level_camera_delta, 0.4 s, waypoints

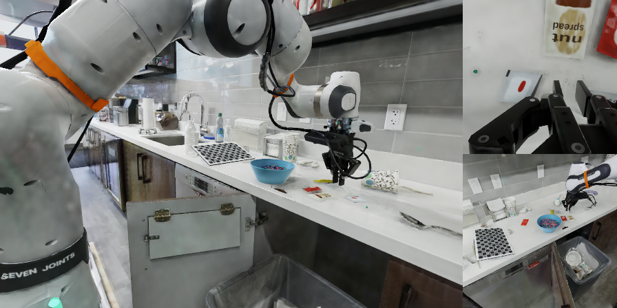R 370 239 732, 10 99 7, -41 -3 91, 22. Camera 290, 1 21 98, 100 -3 0

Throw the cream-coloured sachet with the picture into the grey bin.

R495501495496499500499
